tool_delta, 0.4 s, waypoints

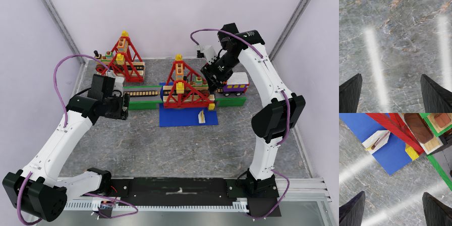R 166 634 485, -38 91 15, 62 13 77, 55. L -226 669 381, 11 82 56, 98 0 -19, 55. Camera 850, -3 87 49, 100 3 0

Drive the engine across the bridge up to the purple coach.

R488495494524519459501 L500500500500500500501
